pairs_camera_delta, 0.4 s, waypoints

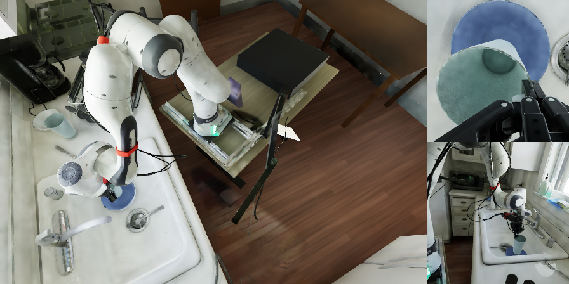R -449 221 884, -12 38 92, 73 66 -17, 3. Camera 904, 0 -48 -87

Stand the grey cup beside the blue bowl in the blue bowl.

position x=-3 y=+10 z=+22 rotation rx=+0.1 ry=+0.0 rz=-0.1 grip=-3
